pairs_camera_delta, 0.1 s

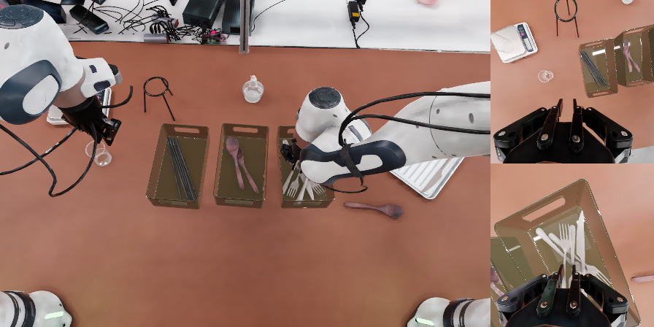R 167 12 1030, -2 45 89, 91 37 -17, 22. L -348 -61 802, -2 45 89, 97 24 -9, 27. Camera 961, 2 -45 -89

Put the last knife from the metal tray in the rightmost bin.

R: position x=+1 y=-15 z=-31 rotation rx=-0.1 ry=+0.1 rz=+0.0 grip=-1 | L: position x=+0 y=+0 z=+0 grip=+1
